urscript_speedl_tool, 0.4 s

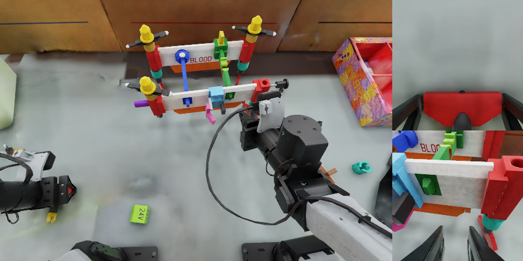R 131 433 255, -27 38 89, 96 1 29, 27. L -375 539 74, -3 98 17, 99 0 17, 84. Camera 553, 0 90 43, 100 0 0

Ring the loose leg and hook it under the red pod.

speedl(in_tool([0.000, 0.000, 0.000, 0.00, 0.00, 0.00]), a=5) # right
rq_move(184) # right
speedl(in_tool([0.004, 0.002, 0.001, 0.00, 0.00, 0.02]), a=5) # left
rq_move(67) # left
